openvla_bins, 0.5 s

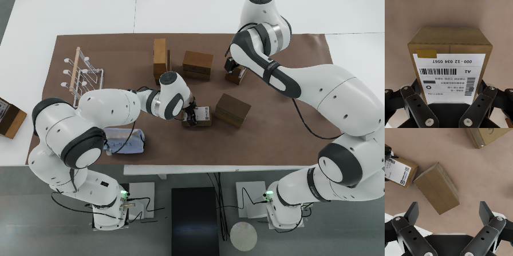R 197 -241 997, 1 37 93, 88 -45 17, 88. L 19 -61 1206, 32 36 87, -2 -92 39, 85. Camera 1135, -1 -37 -93

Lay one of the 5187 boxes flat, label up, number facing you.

128 128 128 128 128 128 255 128 128 128 128 128 128 130
